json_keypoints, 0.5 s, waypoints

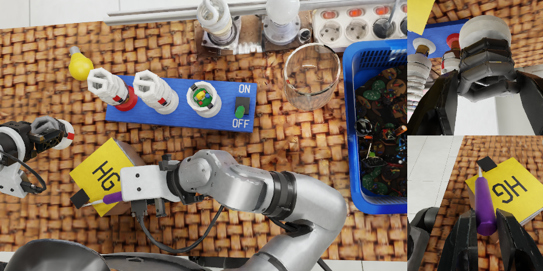R 150 42 168, -19 83 -53, 98 19 -4, 18. L 253 209 184, 41 -9 -91, 22 98 0, 52. Camera 145 -202 853, 15 19 -97, 4 -98 -18
{"right": {"points": [172.8, -57.6, 231.2, 131.9, 38.3, 168.8, 168.8, 45.6, 167.3]}, "left": {"points": [203.2, 219.8, 292.4, 260.5, 244.3, 183.7, 244.8, 173.7, 183.5]}}

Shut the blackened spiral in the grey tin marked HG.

{"right": {"points": [167.5, -102.5, 228.8, 143.8, 11.4, 197.0, 167.0, 13.8, 196.7]}, "left": {"points": [203.1, 220.1, 292.5, 259.1, 238.6, 183.7, 246.0, 179.9, 183.6]}}
